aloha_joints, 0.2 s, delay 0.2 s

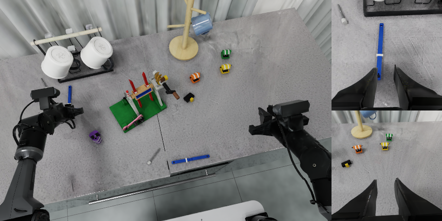R joints -19 62 -50 29 29 -32, 327 -338 178, 82 1 -57, 0 -100 -1, 27. L joints -2 113 -90 -8 33 4, 521 294 52, 59 -4 -81, -2 -100 3, 24. Camera 141 -2 759, 39 -7 -92, -20 -98 -1
[-0.035, 1.977, -1.566, -0.136, 0.574, 0.062, 0.24, -0.329, 1.089, -0.867, 0.498, 0.510, -0.550, 0.27]

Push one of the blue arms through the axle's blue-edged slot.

[-0.018, 1.993, -1.562, -0.137, 0.531, 0.134, 0.25, -0.329, 1.089, -0.867, 0.498, 0.510, -0.550, 0.27]
